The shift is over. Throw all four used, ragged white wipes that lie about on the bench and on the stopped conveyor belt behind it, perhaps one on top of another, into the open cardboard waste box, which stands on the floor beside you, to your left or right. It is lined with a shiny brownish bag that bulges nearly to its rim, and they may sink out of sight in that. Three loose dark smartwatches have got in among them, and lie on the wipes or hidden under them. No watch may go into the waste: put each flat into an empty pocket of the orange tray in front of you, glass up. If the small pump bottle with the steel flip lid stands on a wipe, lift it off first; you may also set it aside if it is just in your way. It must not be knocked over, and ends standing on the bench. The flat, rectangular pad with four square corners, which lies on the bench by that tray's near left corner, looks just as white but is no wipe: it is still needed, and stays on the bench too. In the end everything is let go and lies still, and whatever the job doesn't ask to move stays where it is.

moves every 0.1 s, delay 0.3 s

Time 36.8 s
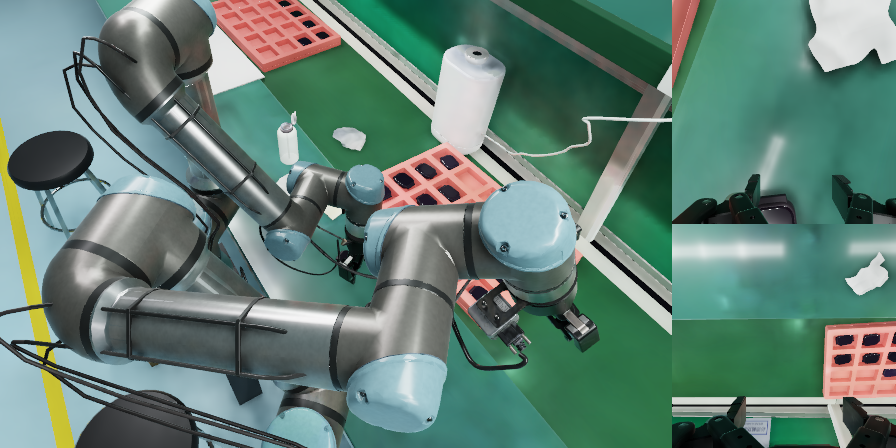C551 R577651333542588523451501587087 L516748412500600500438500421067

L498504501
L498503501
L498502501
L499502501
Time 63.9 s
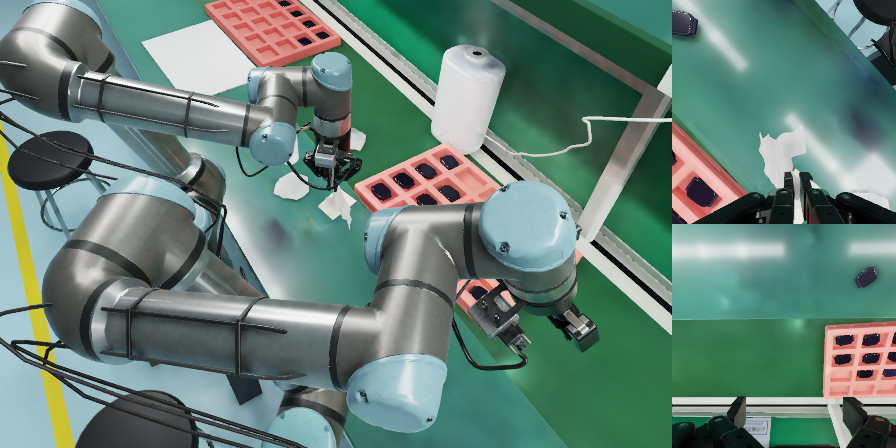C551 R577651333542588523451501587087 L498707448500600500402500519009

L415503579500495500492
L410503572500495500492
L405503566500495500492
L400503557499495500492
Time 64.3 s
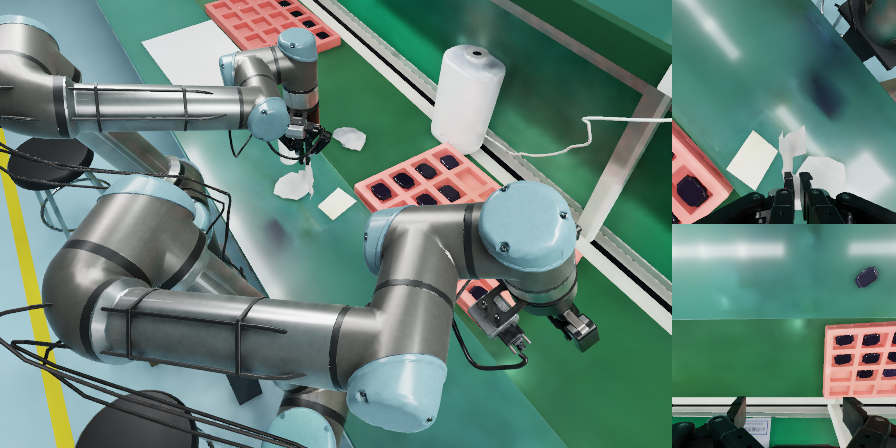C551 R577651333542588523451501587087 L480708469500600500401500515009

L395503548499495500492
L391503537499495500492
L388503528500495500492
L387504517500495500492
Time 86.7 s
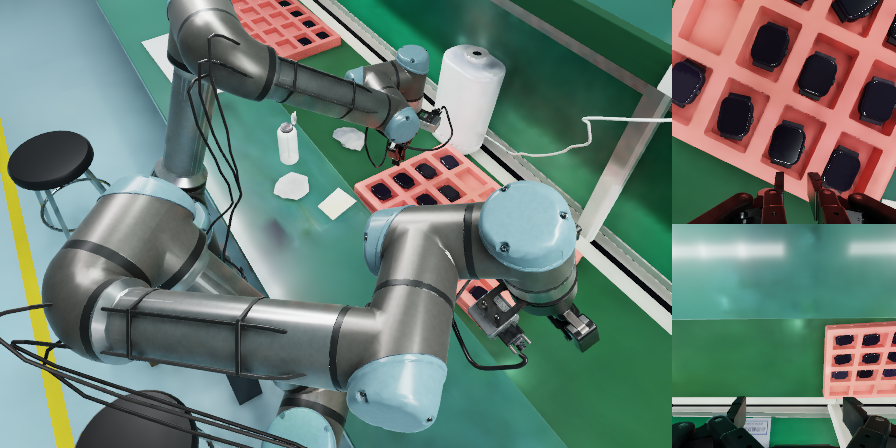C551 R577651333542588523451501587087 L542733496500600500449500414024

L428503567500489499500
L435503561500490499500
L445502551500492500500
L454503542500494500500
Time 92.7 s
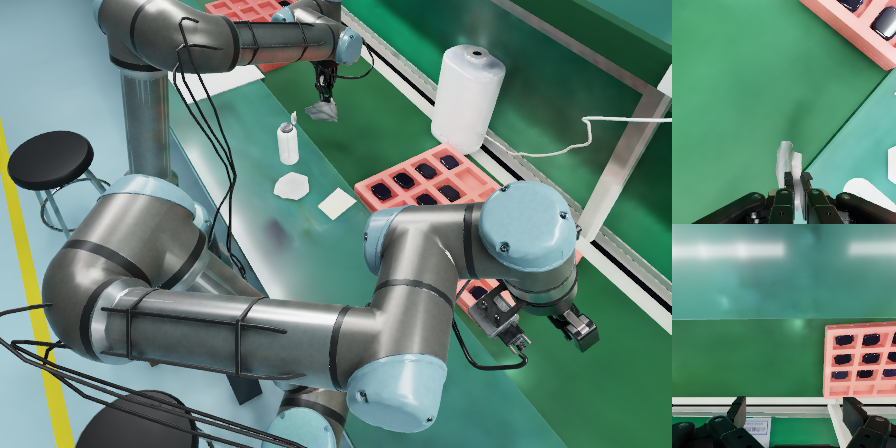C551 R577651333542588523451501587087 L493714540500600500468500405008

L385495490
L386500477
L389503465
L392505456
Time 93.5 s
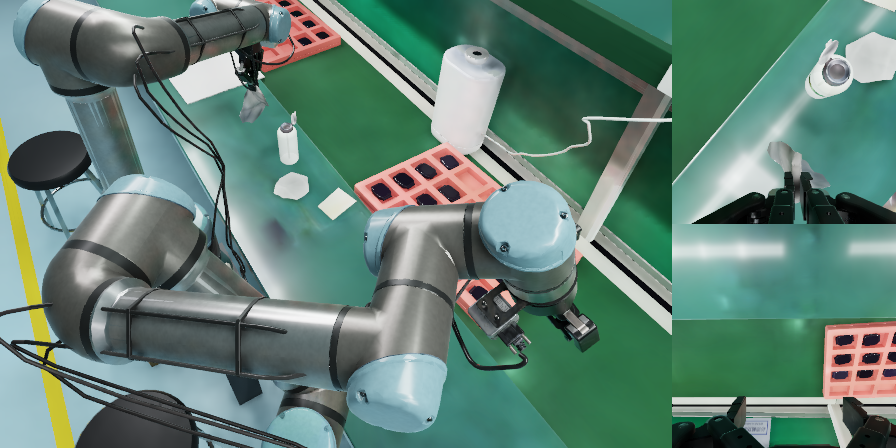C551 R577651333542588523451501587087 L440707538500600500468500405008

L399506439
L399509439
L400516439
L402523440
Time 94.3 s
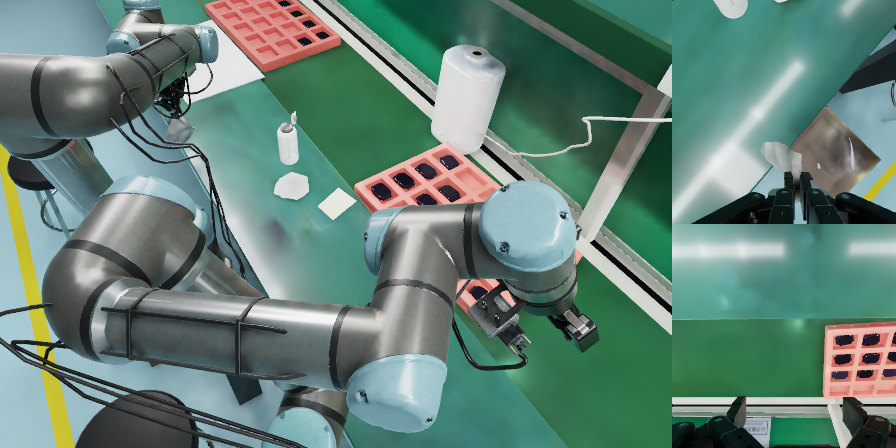C551 R577651333542588523451501587087 L391710511500600500468500405008

L434586457
L440593461
L447595465
L453594468
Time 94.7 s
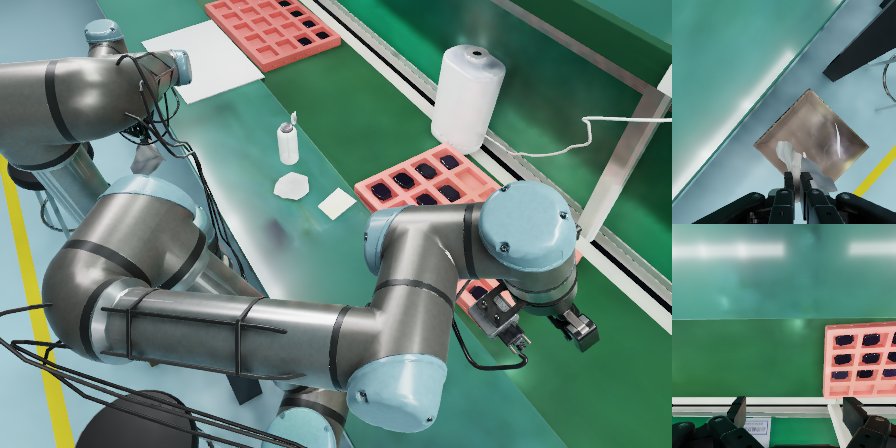C551 R577651333542588523451501587087 L371724499500600500468500405008

L460587472
L465580475
L472568478
L476557481
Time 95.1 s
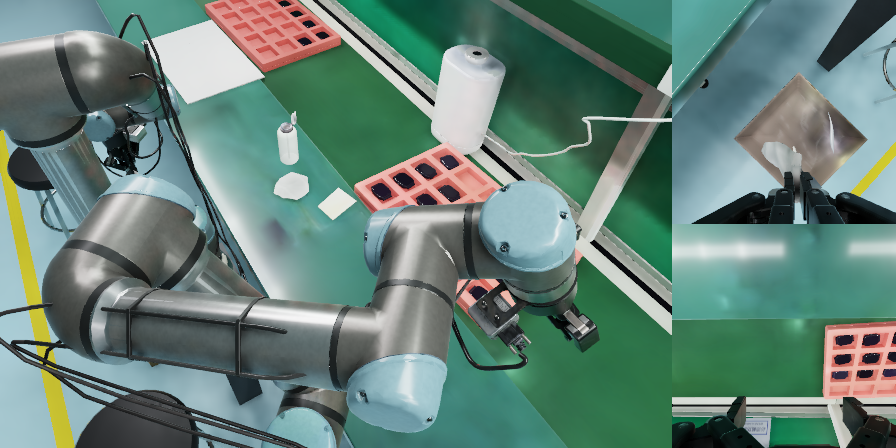C551 R577651333542588523451501587087 L357746491500600500468500405008

L483543485
L487532489
L492521492
L496513495
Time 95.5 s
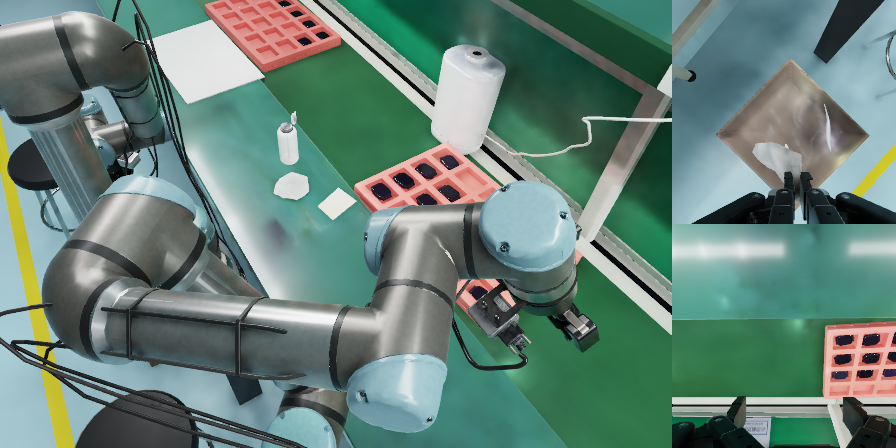C551 R577651333542588523451501587087 L350763486500600500468500405008

L498508496
L499505497
L500503497
L500502498
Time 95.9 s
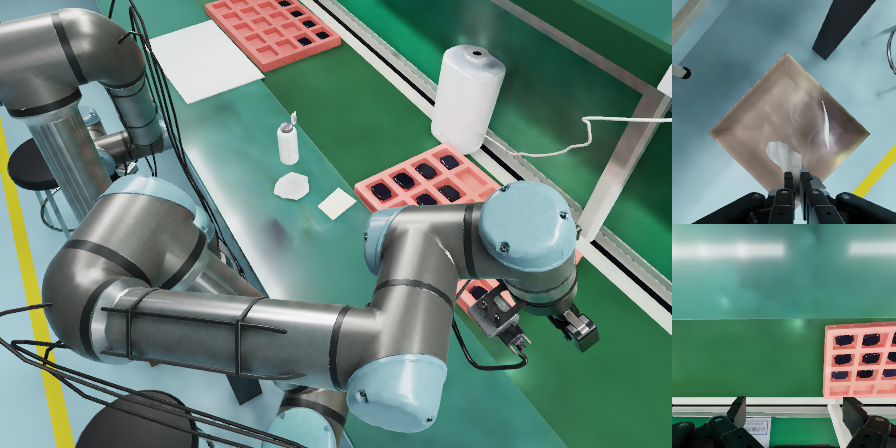C551 R577651333542588523451501587087 L347768485500600500468500405008

L501502498
L501501499
L500501499
hold
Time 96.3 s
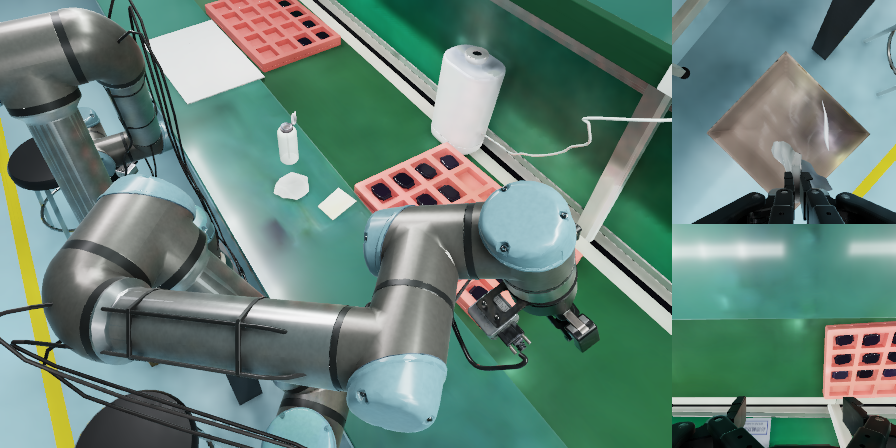C551 R577651333542588523451501587087 L347769484500600500468500405008

hold
L500499500501500500530
L500499501501500500530
L500499501501500500530
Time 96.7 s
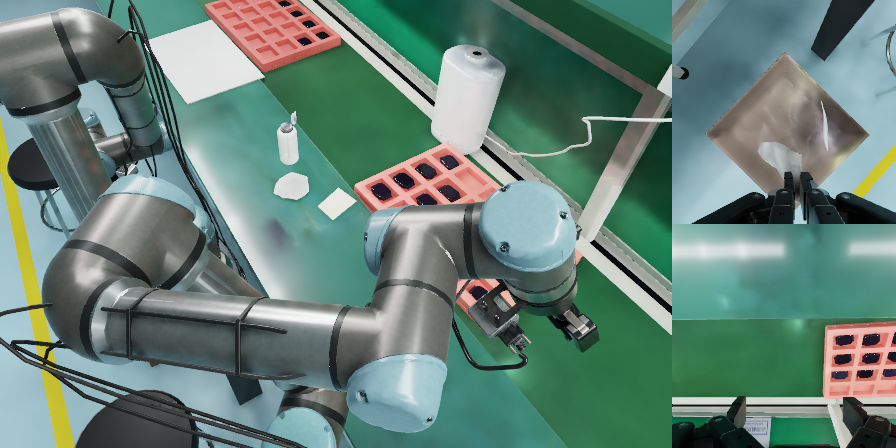C551 R577651333542588523451501587087 L347769484500600500468500405008

L500499501500500500530
L500499500500500500524
L500499500500500500509
hold
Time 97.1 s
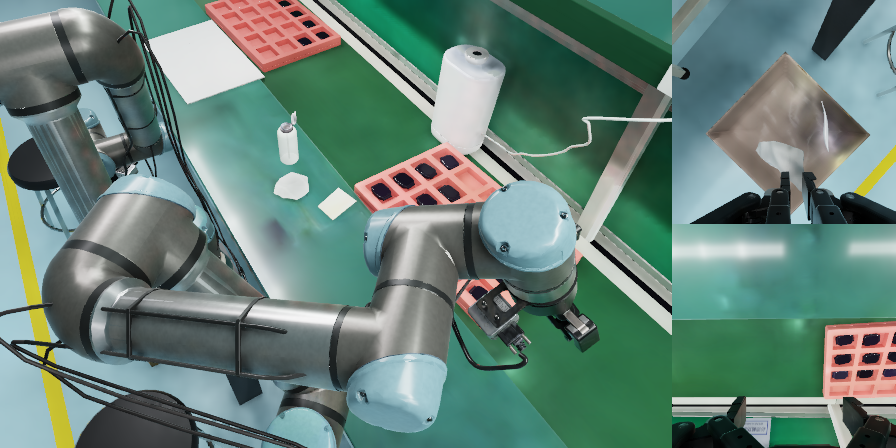C551 R577651333542588523451501587087 L347769484500600500468500405022

hold
hold
hold
hold
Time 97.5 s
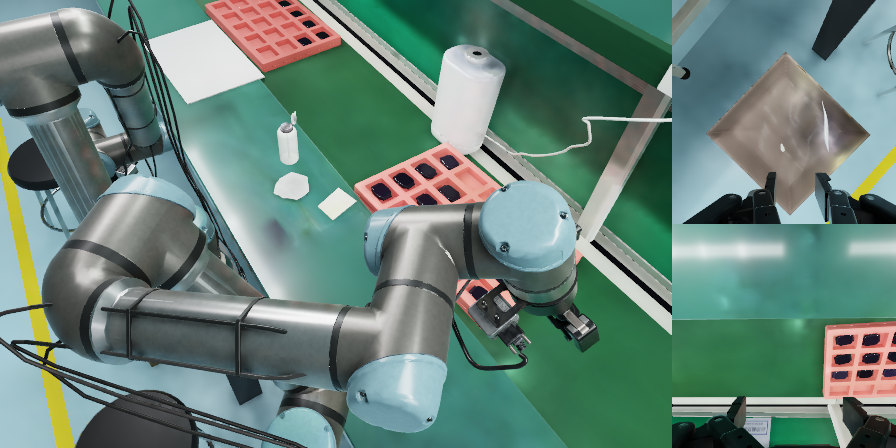C551 R577651333542588523451501587087 L347769484500600500468500405038

hold
hold
hold
hold
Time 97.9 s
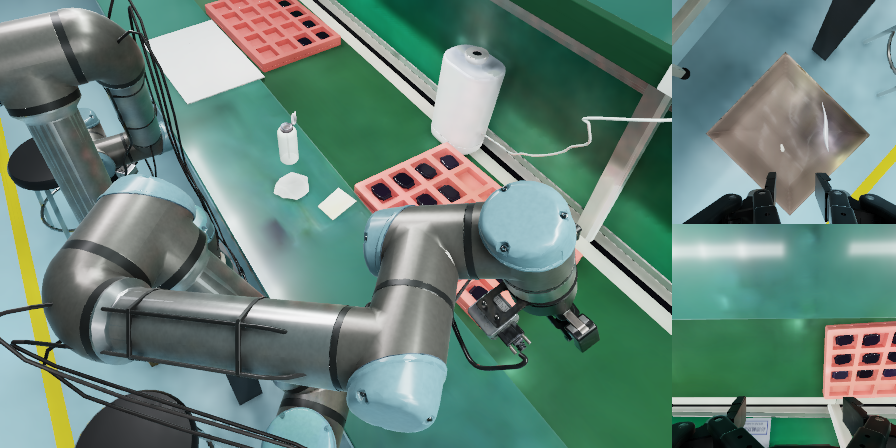C551 R577651333542588523451501587087 L347769484500600500468500405038

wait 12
L509493500500500500486
L517486500500500500486
L535471500500499500486
L550459500
L565448500500498500494
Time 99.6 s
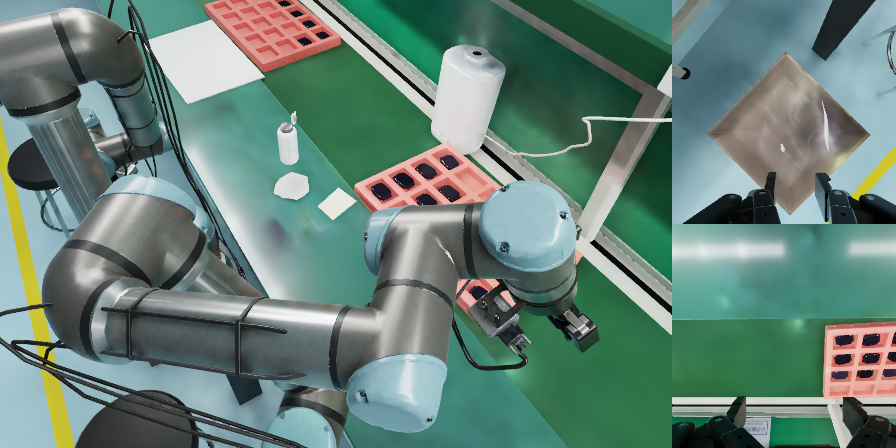C551 R577651333542588523451501587087 L348769484500600500468500405038

L576440500500497500500
L586439500500497500500
L592440501500497500500
L598447501500497500500
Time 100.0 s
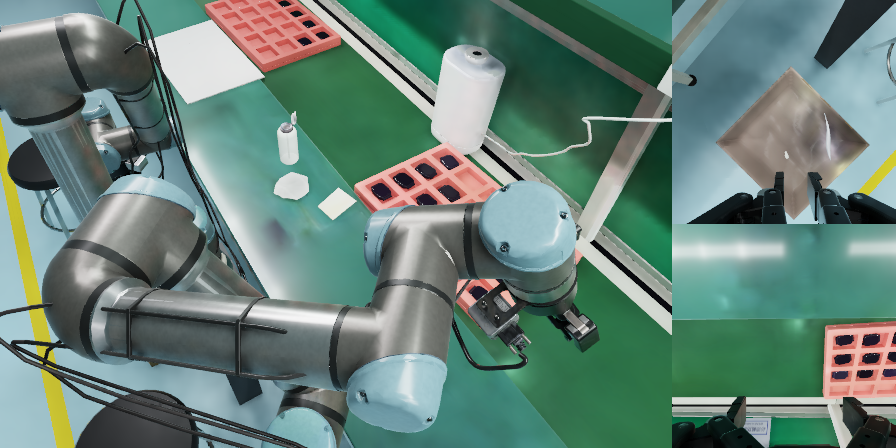C551 R577651333542588523451501587087 L358760485500600500469500405024

L601453502500497500500
L605462503499497500500
L607469503499497500500
L610477502499497500500
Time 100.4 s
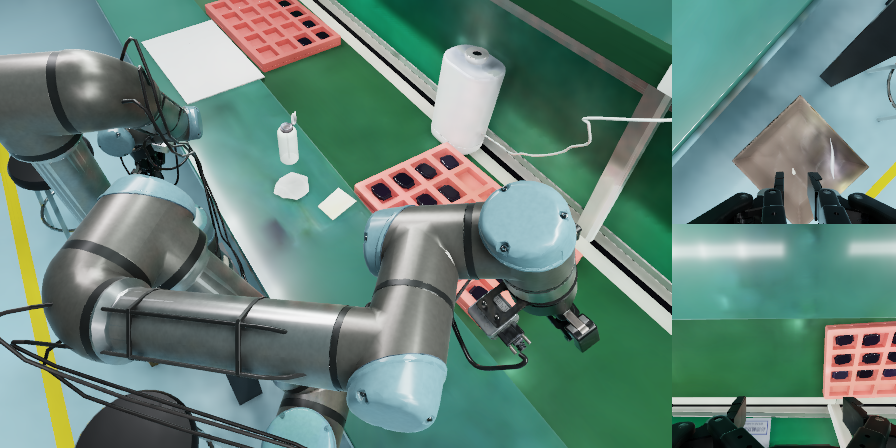C551 R577651333542588523451501587087 L380745486500600501472501404024

L611482500500496500500
L612486495500496500500
L612489491500496500500
L606491484500497500500
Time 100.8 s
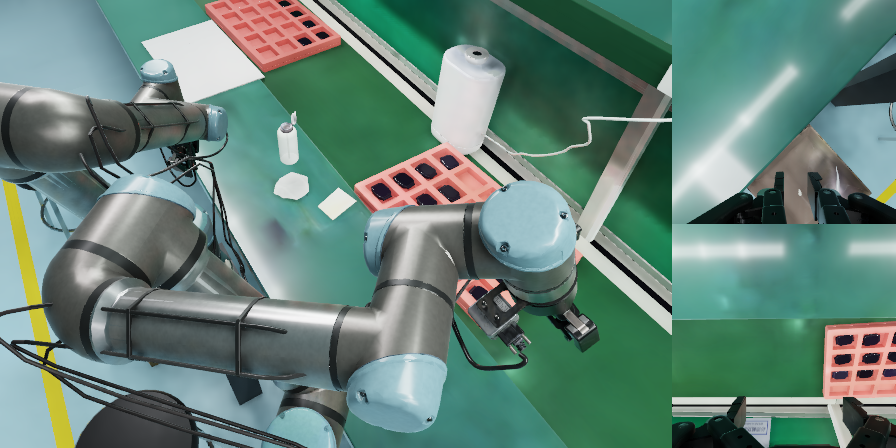C551 R577651333542588523451501587087 L406737487500600500474500403024

L601491479
L589492475500498500500
L579492472
L565493473500498500500
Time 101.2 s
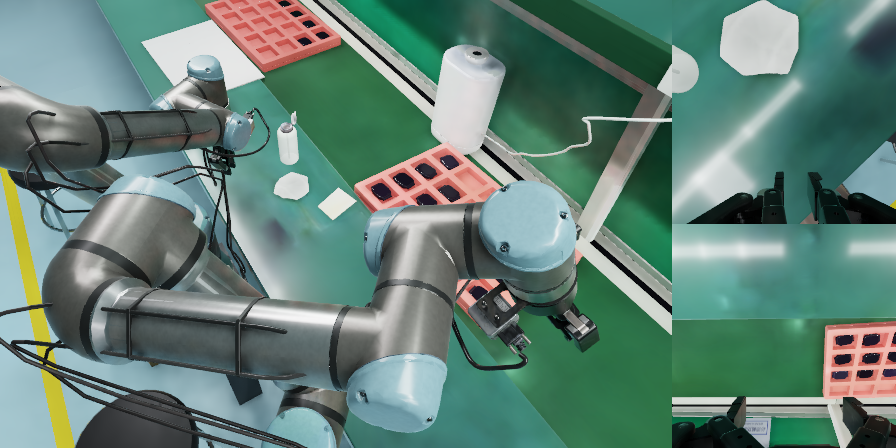C551 R577651333542588523451501587087 L432734486500600500477500403024

L554494475
L540496480
L529497484
L518498490
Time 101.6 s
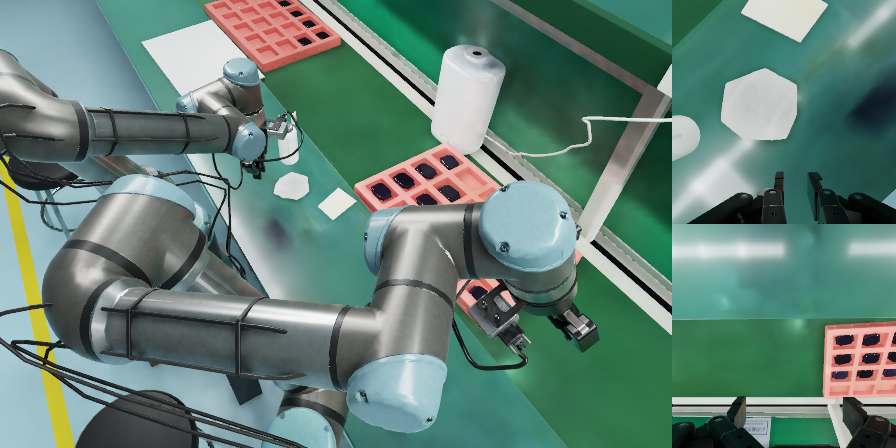C551 R577651333542588523451501587087 L452733480500600500478500402024

L510499494
L505499497
L502499498
L501499499
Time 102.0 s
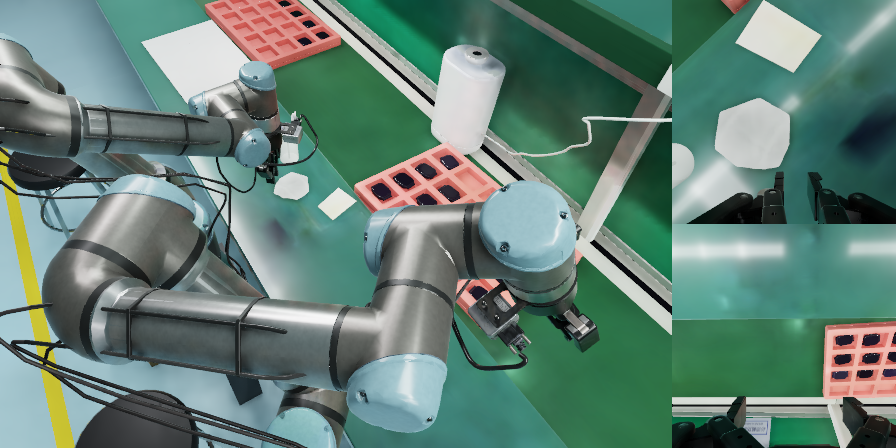C551 R577651333542588523451501587087 L460732476500600500479500402024

hold
hold
hold
hold
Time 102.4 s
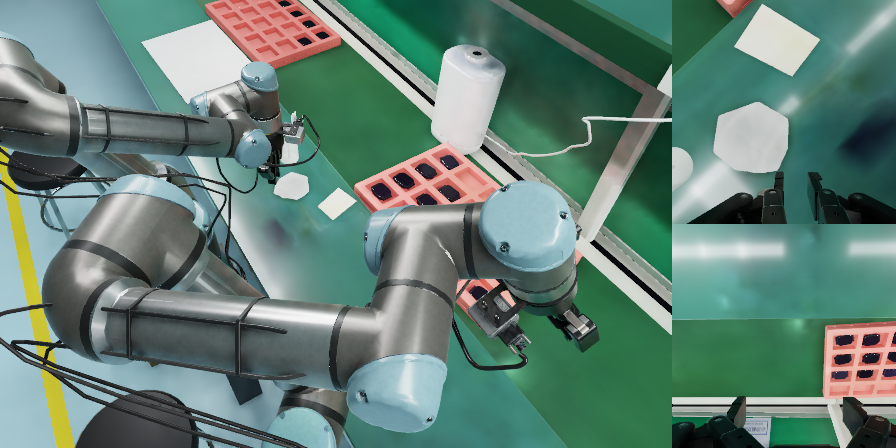C551 R577651333542588523451501587087 L461732475500600500479500402024

L508509501
L515518501500502501500
L524532501500504501500
L530544500500506501500
L525548500500505501500
L518549499500504500500
L510541499
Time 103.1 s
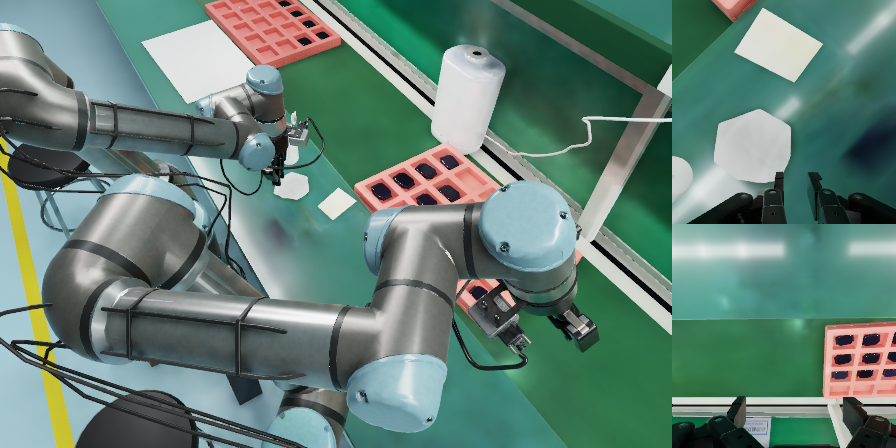C551 R577651333542588523451501587087 L464735476500600500478500402024

L505533499
L502522499
L500514499
L499508499500500500476
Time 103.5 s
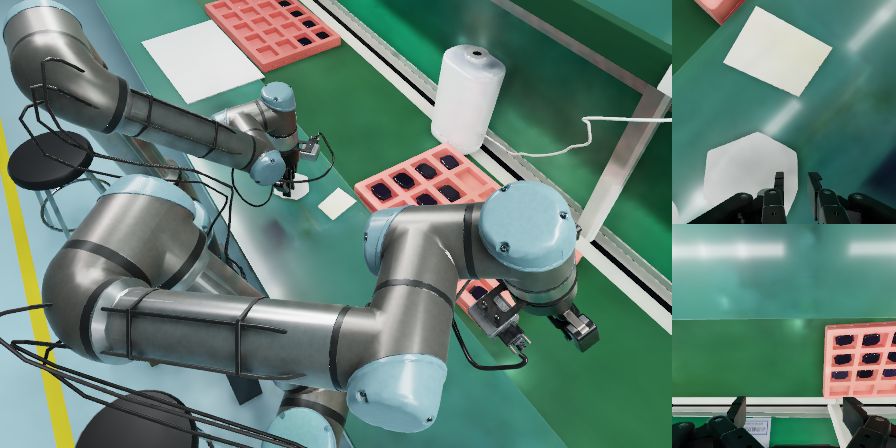C551 R577651333542588523451501587087 L470746476500600500474500403024

L499505499500500500476
L499503499500500500476
hold
L498500499499500501485
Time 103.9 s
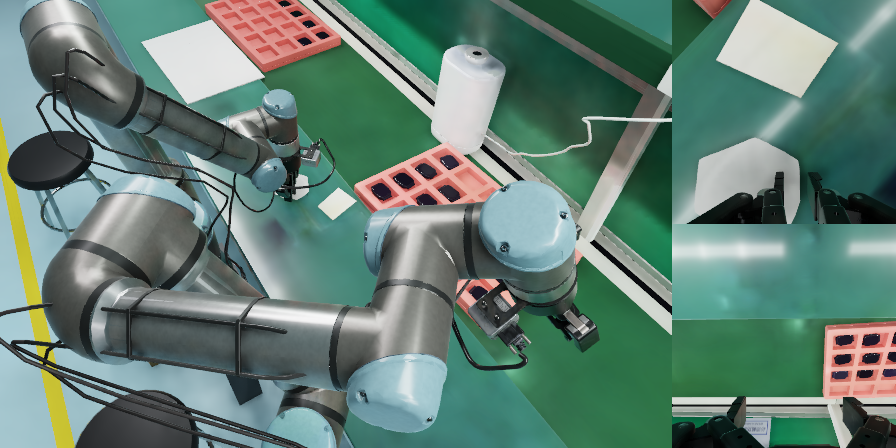C551 R577651333542588523451501587087 L470750476500600501474501403024

L499499499499500501492
L499499499499500501492
L499499499500500501492
hold
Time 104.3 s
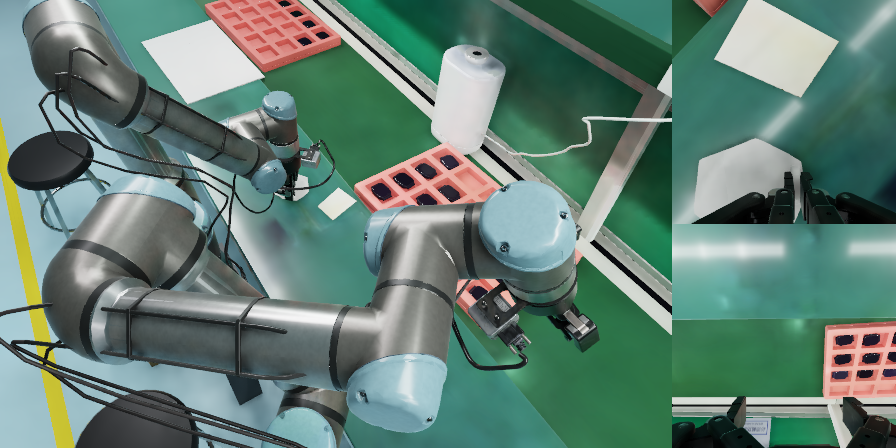C551 R577651333542588523451501587087 L470750476501600501474501403009

hold
hold
hold
hold
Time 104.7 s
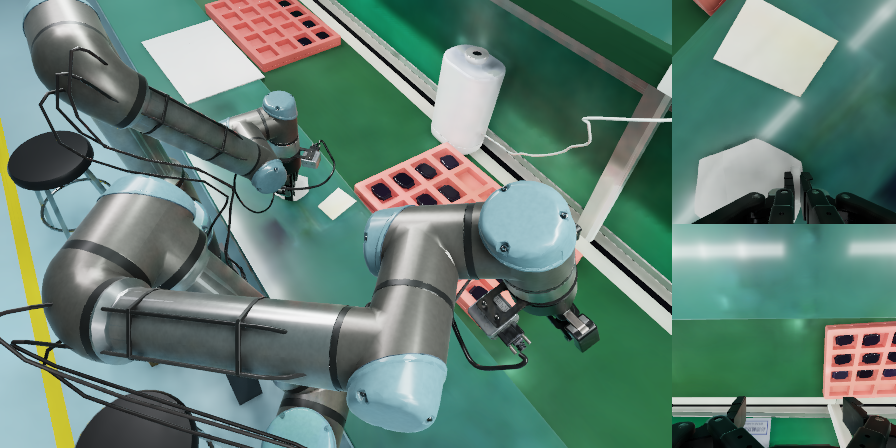C551 R577651333542588523451501587087 L470750476500600500474500403009

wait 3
L499488501
L498476501
L494454504
L491434508
L480418515
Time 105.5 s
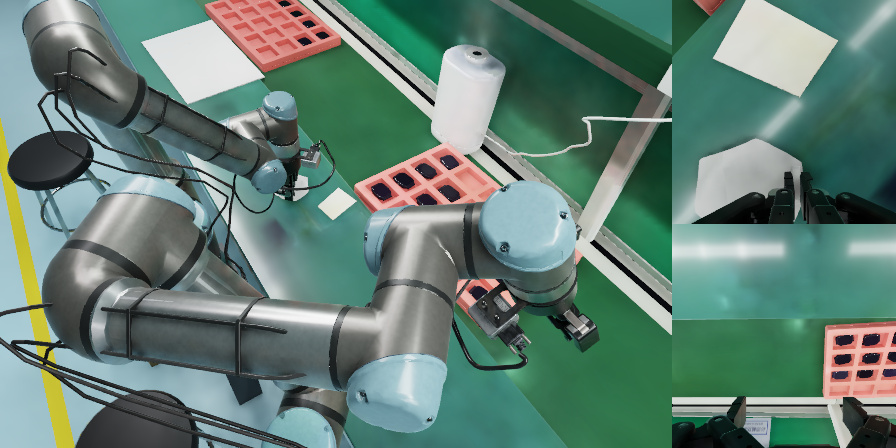C551 R577651333542588523451501587087 L470750476500600501474500403008

L471408520
L455409528
L441413533
L425427535
